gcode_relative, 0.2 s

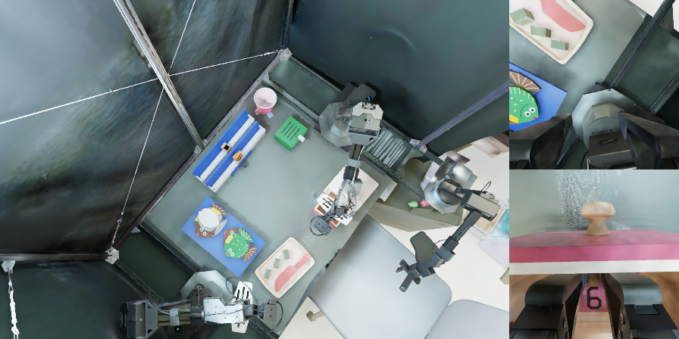R -183 -117 20, 0 8 -100, 100 -6 0, 12. L -103 365 234, 0 0 -100, -50 86 1, 52. Camera -40 195 1511, 14 -17 -97, -78 -62 -1

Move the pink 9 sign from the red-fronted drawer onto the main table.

T1 G91 G1 X-1.6 Y2.7 Z31.0 A0.5 B0.3 C-0.1 S0.0
T2 G91 G1 X0.0 Y0.0 Z0.0 A0.0 B0.0 C0.0 S52.3
